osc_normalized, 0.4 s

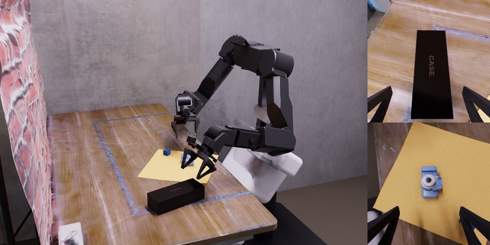R 400 101 111, 14 58 -80, 97 -26 -2, 85. L 518 461 119, 69 16 -70, 23 -97 0, 99. Camera 1004 1678 791, -33 -88 -34, -94 35 0

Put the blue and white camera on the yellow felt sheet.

[0.001, 0.000, -0.001, 0.000, 0.000, 0.000, -0.71, 0.000, 0.000, 0.000, 0.000, 0.000, 0.000, -0.99]
